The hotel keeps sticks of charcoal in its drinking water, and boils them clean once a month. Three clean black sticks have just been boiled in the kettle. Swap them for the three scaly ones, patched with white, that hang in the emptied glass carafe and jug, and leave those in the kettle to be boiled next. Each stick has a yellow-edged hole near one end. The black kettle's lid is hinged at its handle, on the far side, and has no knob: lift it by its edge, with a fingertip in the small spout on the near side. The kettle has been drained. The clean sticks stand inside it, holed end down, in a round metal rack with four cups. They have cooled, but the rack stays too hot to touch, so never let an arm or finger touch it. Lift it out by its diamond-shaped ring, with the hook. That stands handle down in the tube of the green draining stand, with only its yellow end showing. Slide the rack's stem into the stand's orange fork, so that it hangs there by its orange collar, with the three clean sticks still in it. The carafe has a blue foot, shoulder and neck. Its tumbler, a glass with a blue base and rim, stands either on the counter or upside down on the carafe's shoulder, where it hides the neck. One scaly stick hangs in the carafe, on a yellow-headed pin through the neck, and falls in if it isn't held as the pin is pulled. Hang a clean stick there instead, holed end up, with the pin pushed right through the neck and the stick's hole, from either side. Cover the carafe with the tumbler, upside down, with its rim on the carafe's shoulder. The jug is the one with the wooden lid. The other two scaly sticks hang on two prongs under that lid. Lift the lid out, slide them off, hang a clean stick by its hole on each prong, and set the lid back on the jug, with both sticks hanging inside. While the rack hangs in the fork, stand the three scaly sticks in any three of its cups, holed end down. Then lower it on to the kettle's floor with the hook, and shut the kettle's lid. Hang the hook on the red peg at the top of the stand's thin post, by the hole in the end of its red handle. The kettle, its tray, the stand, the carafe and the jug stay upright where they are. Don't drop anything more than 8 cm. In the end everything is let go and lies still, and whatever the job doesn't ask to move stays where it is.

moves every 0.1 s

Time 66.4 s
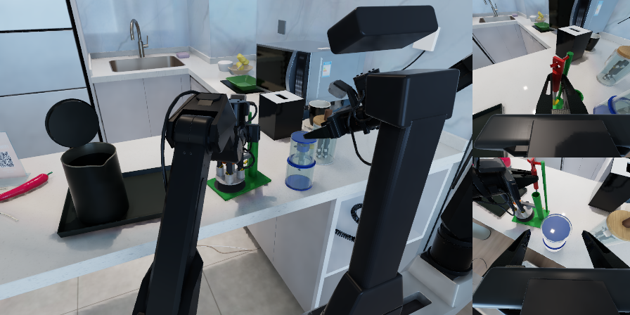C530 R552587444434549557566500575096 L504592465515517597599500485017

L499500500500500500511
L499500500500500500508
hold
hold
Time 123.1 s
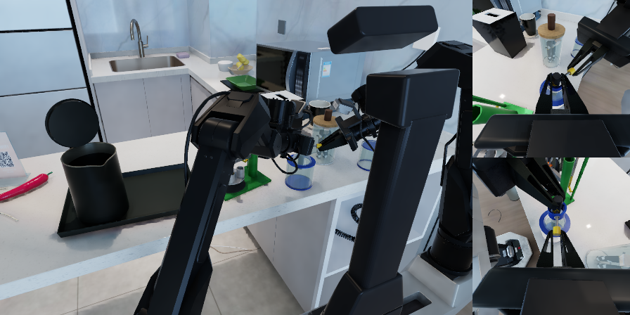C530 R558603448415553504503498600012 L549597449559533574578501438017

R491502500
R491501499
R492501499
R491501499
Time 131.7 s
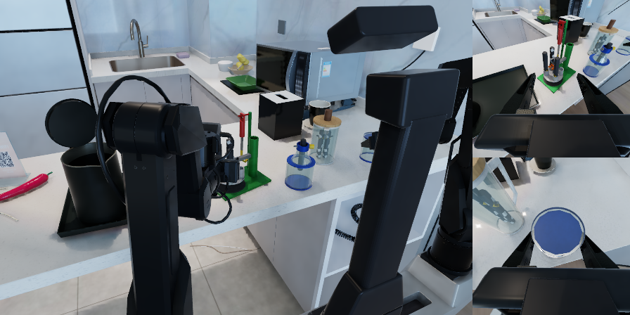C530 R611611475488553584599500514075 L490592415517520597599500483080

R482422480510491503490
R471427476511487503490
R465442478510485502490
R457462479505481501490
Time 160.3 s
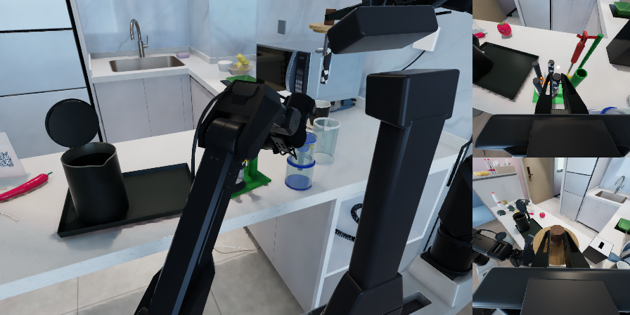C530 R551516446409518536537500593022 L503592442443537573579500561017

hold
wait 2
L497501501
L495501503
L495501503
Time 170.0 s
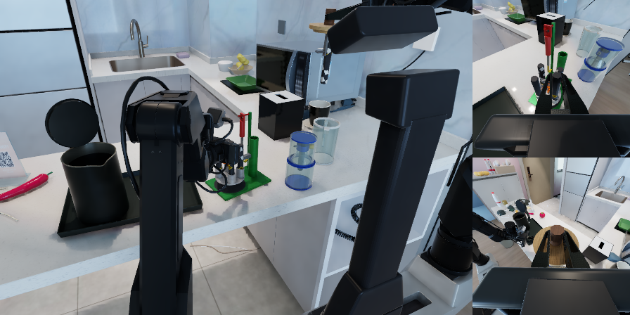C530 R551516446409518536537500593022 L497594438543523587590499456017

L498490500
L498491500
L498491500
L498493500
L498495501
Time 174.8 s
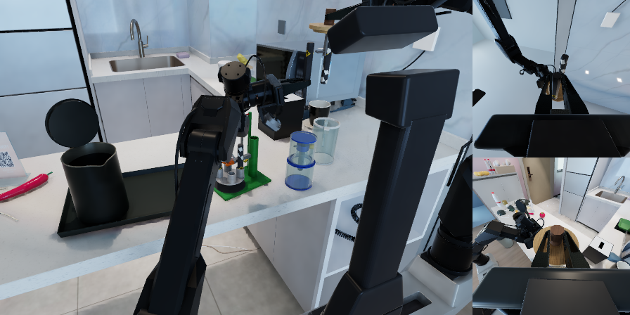C530 R551516446409518536537500593022 L545552440598480509491501600017

hold
hold
L501498500
L502496500
L502497500
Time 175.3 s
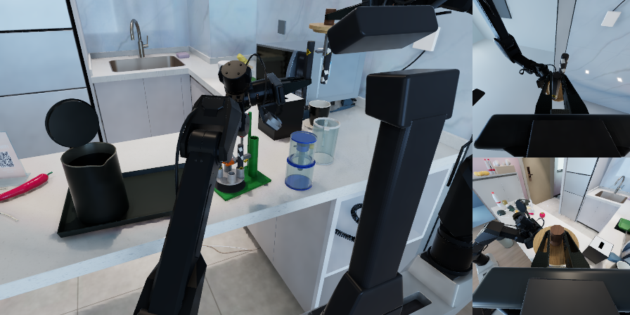C530 R551516446409518536537500593022 L546551440597479509491500600017

L501498500
hold
hold
hold
hold
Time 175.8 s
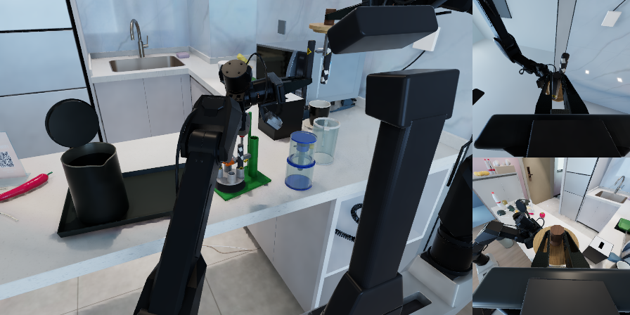C530 R551516446409518536537500593022 L546550440597480509491501600017

L501500501
L502500502
L504501502
L504502502
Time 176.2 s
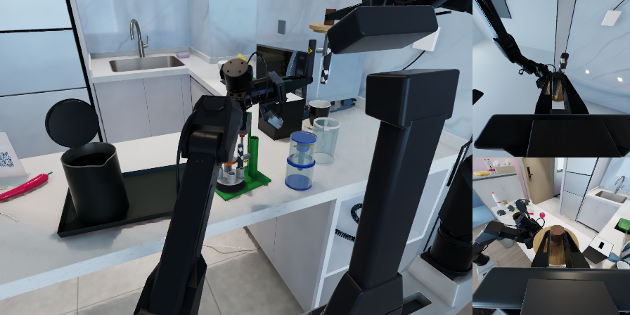C530 R551516446409518536537500593022 L547550440597479509491500600017

L504502502
L504501502
L504502502
L505503502
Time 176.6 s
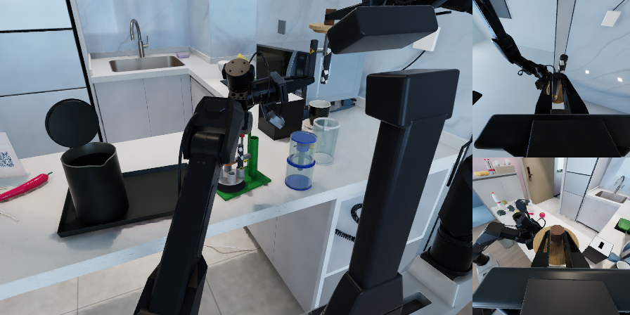C530 R551516446409518536537500593022 L548550441597479509491500600017

L506503502
L506503502
L504502502
L502501501
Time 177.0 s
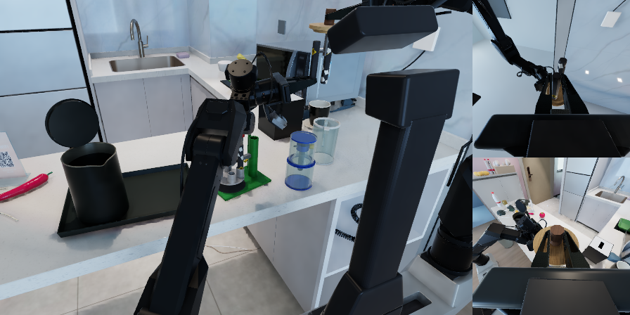C530 R551516447409518536537500593022 L549551442597479509491500600017

hold
hold
hold
L503501502501499500490
L506501503
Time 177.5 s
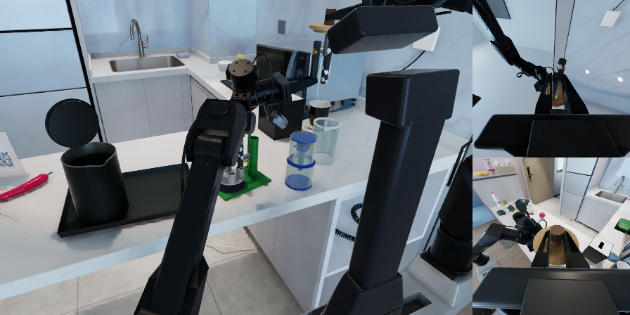C530 R551516447409518536537500593022 L550551442597479510490499600017

L508502503
L508502504
L505503503
L502504501
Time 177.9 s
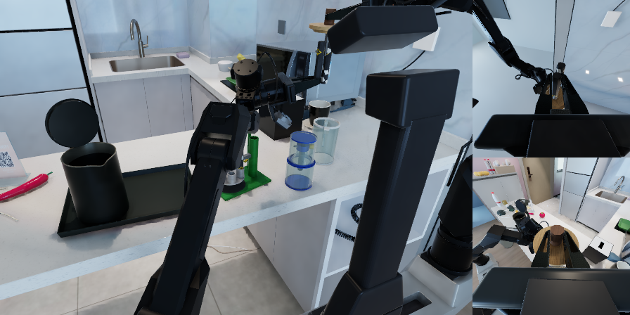C530 R551516446409518536537500593022 L553552443597479509490499600017

L500503501
hold
L499500500501500500514
L499500500500500500509
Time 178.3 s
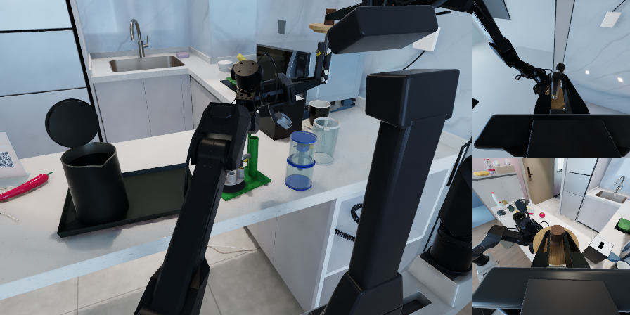C530 R551516446409518536537500593022 L553552443597479509490499600023

L499500500500500500506
hold
hold
hold
L493503499
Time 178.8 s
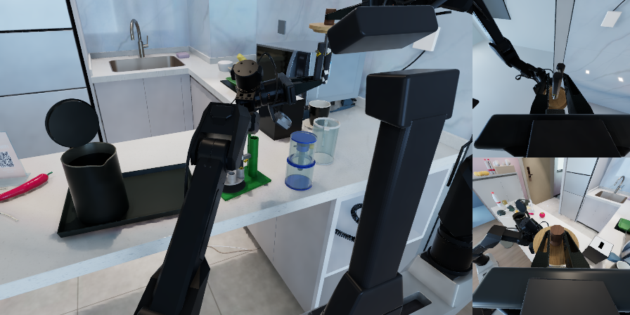C530 R551516446409518536537500593022 L553552443597479509490499600026

L486506499
L480511500500500501509
L478514499501499500509
L484511499500499500511
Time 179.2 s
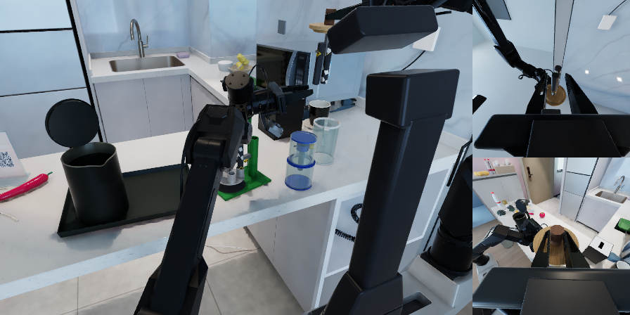C530 R551516446409518536537500593022 L547559443597479510490500600035

L490508499500500500507
L495500498
L497498499
L498499500
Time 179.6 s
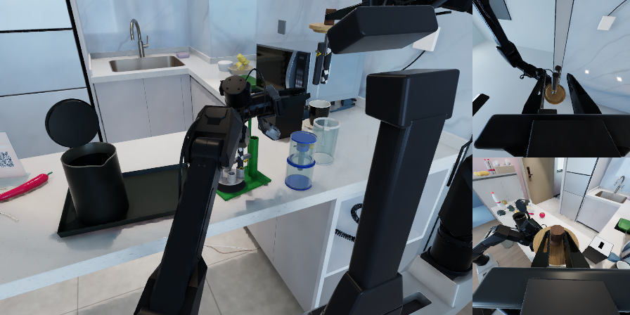C530 R551516446409518536537500593022 L545560443597479509490499600040

L498498500
L498498500
L498498500
L498498500
L499498499
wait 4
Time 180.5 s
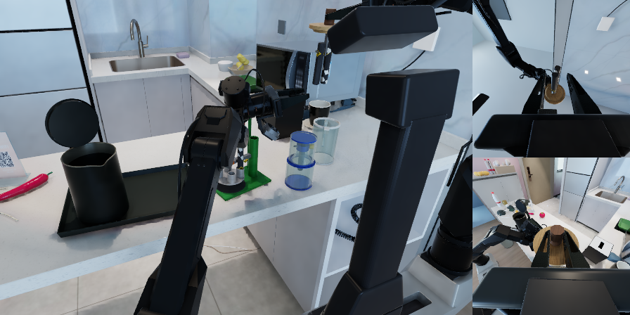C530 R551516446409518536537500593022 L545560443597479509490499600040

R497501500500506500490 L506497500495498498500
R495501500500512500490 L513495500490497495500
R490500496500514501490 L520493498486497493500
R489497495501516501490 L524492496484498491500
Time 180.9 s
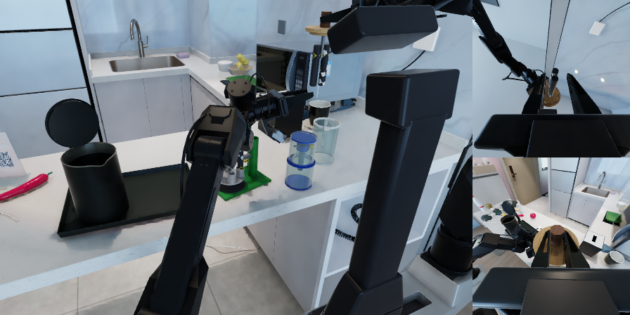C530 R549517449418519554555500584022 L549560445595475518486517597040

R487498494501516501490 L523493496482498490500
R486499495501516501490 L521495497482498490500
R485500496500516501490 L519495497481498490500
R485501496500517500490 L518495496481498489500
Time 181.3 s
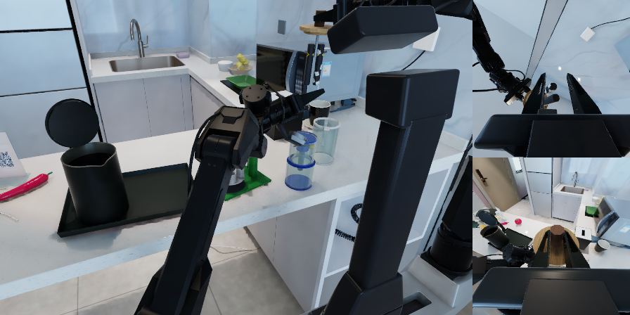C530 R546517449436518574576500565022 L555560446590468531486547587040

R484502496500517500490 L516494495481499488500
R484502496500516500490 L516495495480500488500
R484501497500516500490 L514496496480500487500
R485501497500517500490 L513495496480499486500
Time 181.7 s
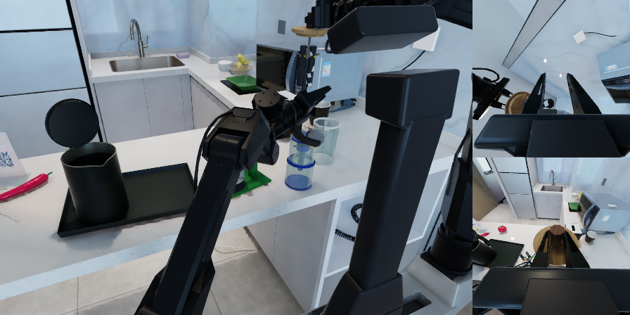C530 R542518449458518589590499543022 L560560446583464543496573568040

R487501497500513500490 L512496496479500485500
R489501497500509500490 L512496495479501484500
R495499499500504501490 L510495495479501482500
R498497498 L509496495479501481500
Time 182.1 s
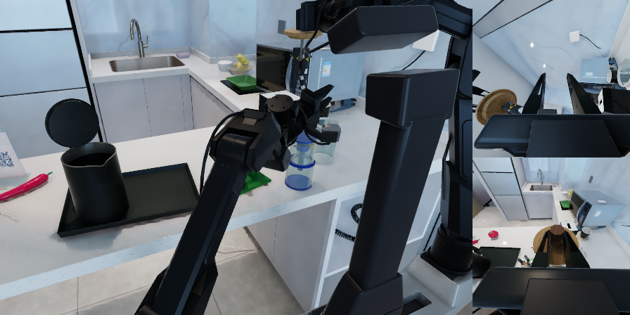C530 R538519448468519593595499532022 L562560447573461556516590541040

R501497499 L508496495479502481500
R501497499 L507496495479502480500
R502497499 L505495494480502477504
R501497499 L506496494480503476505
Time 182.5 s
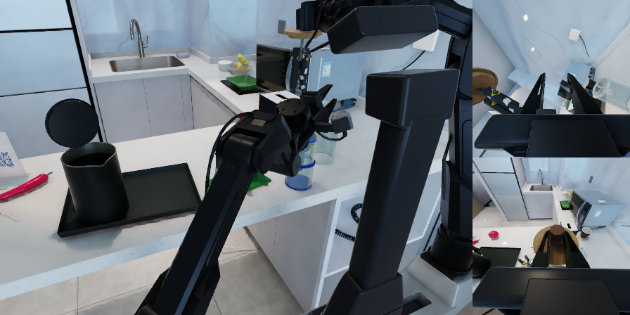C530 R538519448468518593595499532022 L563561447562460567546588511043

R501498499 L505497494480504475500
L504497494481503474500
L502496494482503472500
L503496493482504471500
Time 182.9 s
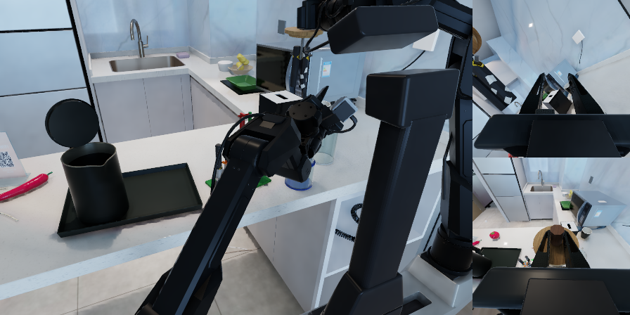C530 R539518448468518593595500532022 L563562446549459577577562485045

L501496494482505469500
L501496493483505468500
L499496493485504466500
L500496493486505464500
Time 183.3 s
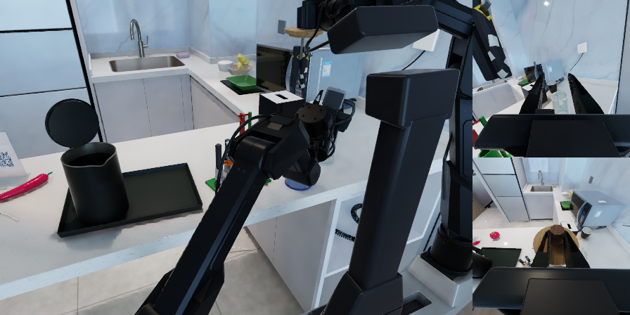C530 R539518448468518593595500533022 L561562446534459585594512469045

L500497493487506463500
L499499493487505462500
L498500493488505460500
L499499493490506459500
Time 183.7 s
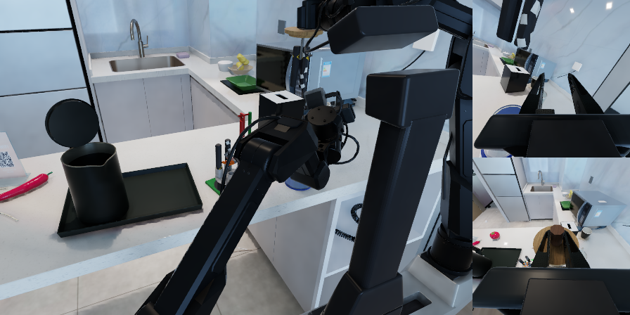C530 R539518448468518593595500533022 L559562444517462591581452465045

L498499493492506458500
L497500493493505456500
L496501492495505455500
L497502492497506454500
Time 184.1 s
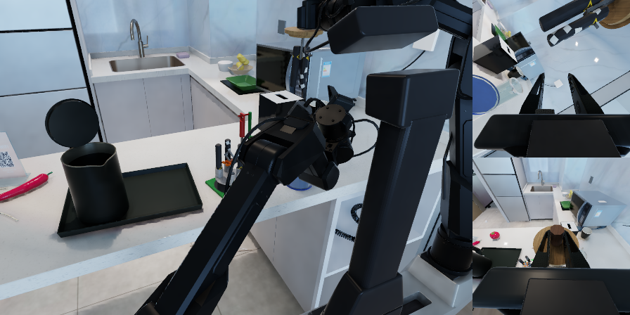C530 R539518448468518593595500533022 L555560442499464593529410466045

L497504492499505453500
L497506492500505452500
L498510492502505451505
L497511492503504450505
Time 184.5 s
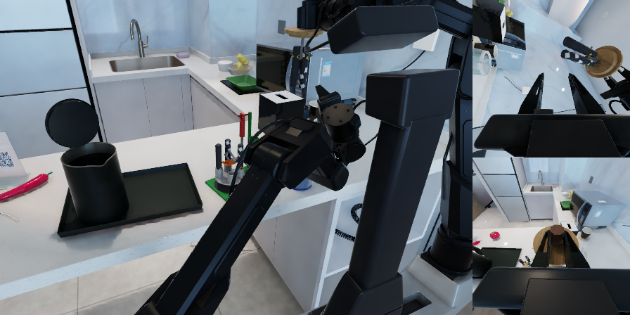C530 R539518448468518593595500533022 L551560439480470593457417464048

L496511491506504449500
L496511490508503449500
L494509496511502448500
L492506501514502448500
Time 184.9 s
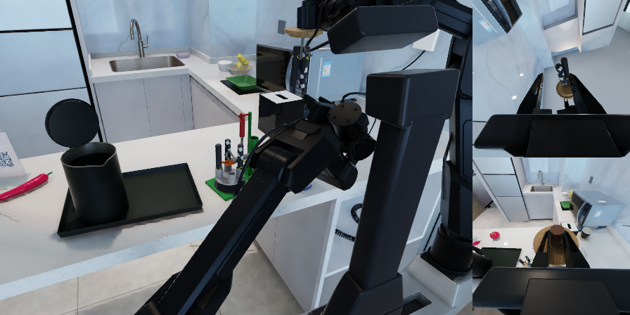C530 R539518448468518593595500533022 L546560436464478591411480459050

L493502509510501470507
L496499514504500493507
L496501514501499499506
L497503511501499500500
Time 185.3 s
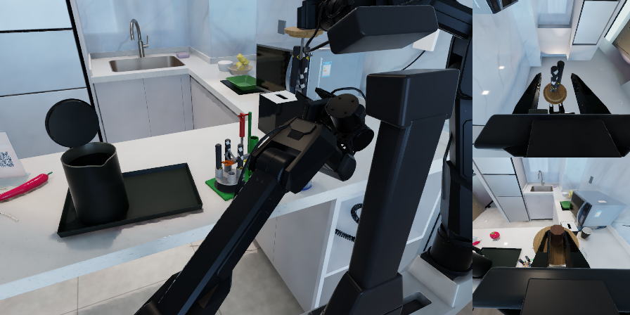C530 R539518448468518593595500533022 L543557440460478589409500459058

L501506506
L502508504
L503509503
L503507502
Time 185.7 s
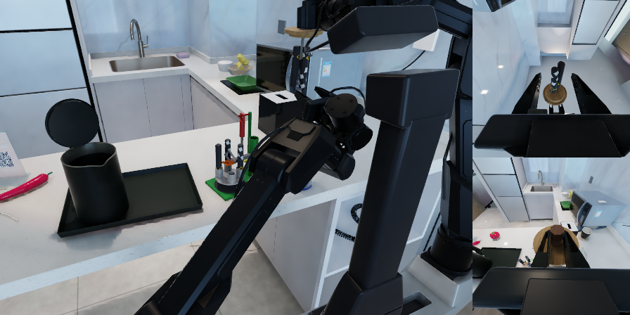C530 R539518448468518593595500533022 L543557440459478589409501459058

L502507502
L502507502
L502506501
L501504501
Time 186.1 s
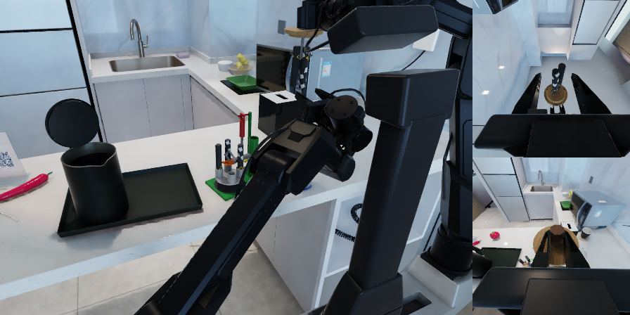C530 R539518448468518593595500533022 L544559441460478589409500459058

L501502501
hold
hold
hold
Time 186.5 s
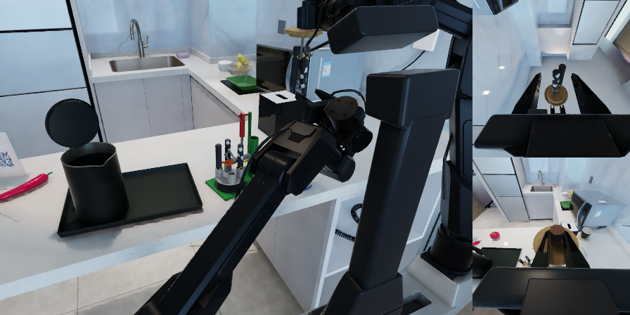C530 R539518448468518593595500533022 L544559441460478589409499459058

L497495503500500499480
L495490507500501499480
L492486511501500499478
L489483513501500498487
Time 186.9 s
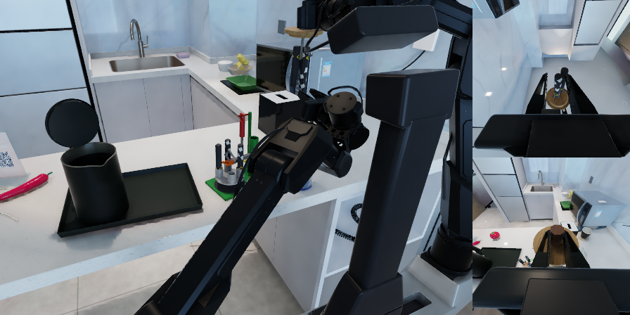C530 R539518448468518593595500533022 L543559445461479590409498459031

L491485510502500497492
L493488506
L496490501
L498493499
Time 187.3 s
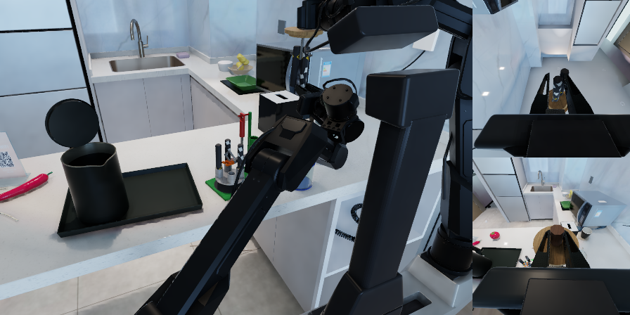C530 R539518448468518593595500533022 L541556447460479589409499459026

L498494498501500499475
L499494498501500499475
L498494498501500499485
L498494498501500499485
L499495499501500499485
L499495499
L499496499
L499497499
L499497499
L499497499
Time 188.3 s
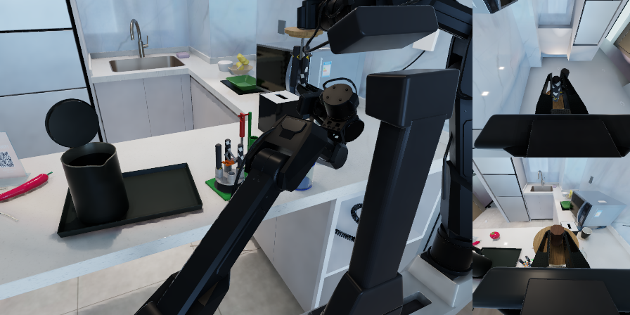C530 R539518448468518593595500533022 L541556447460479589409500459016

L500497499
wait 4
L501498499
L502497498
L505497497
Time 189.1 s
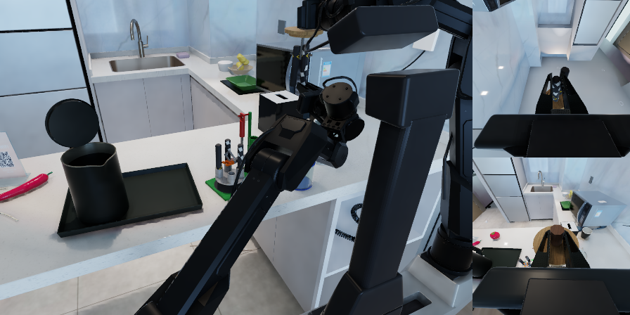C530 R539518448468518593595500533022 L541555447460478589409500459016

L509497496
L513498494
R499503501 L517501493
R499505502 L521503491
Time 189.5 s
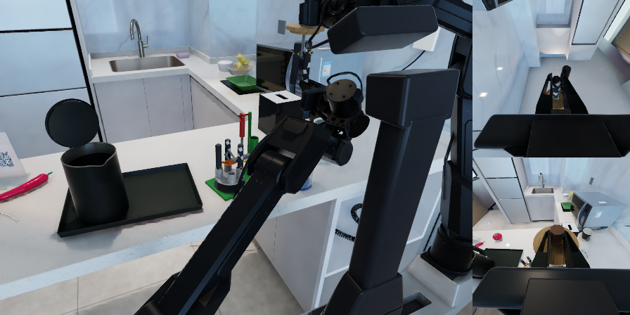C530 R539516447467517593594502533022 L543553446458479588410500457016

R499504502 L525503489
R498504502 L523503491
R498504501 L521503492
R498503501 L514504495
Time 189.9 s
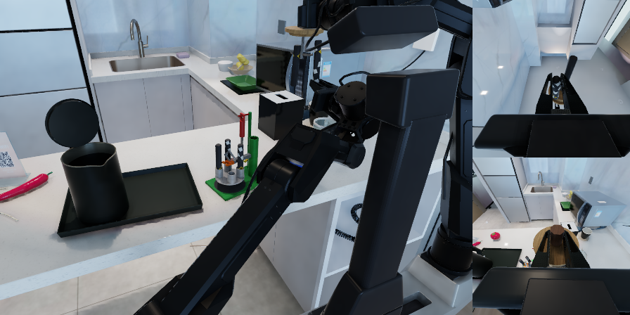C530 R538518448468518593595500533022 L548551442459478589409502458016

L508506499
R503494499 L505510502
R504493498 L505510502498500502490
R503494499 L505511503498500503490
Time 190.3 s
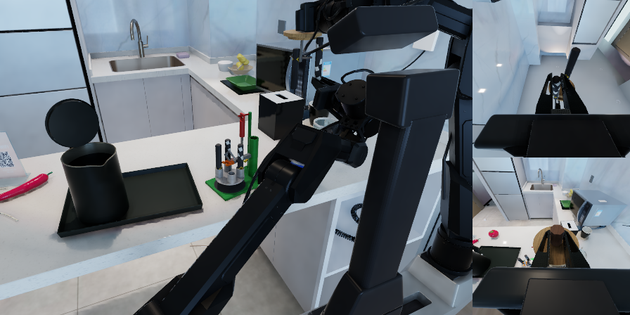C530 R538519448468519593594499533022 L549550442459478589409503459016

R502495499 L505511503498501502490
R500498499 L504511502
L502506501
hold
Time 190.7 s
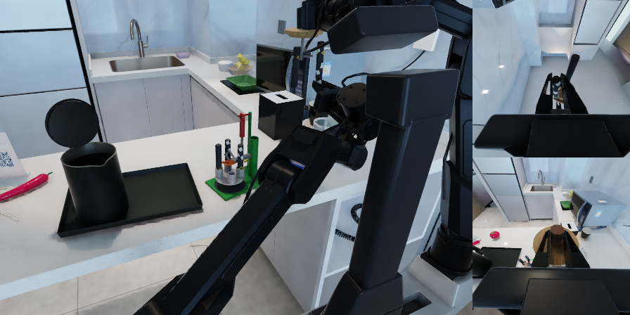C530 R539518448468518593594500533022 L550553442460479589409501459016

hold
hold
L506501491500500501490
L511502482
L511493484493500523490
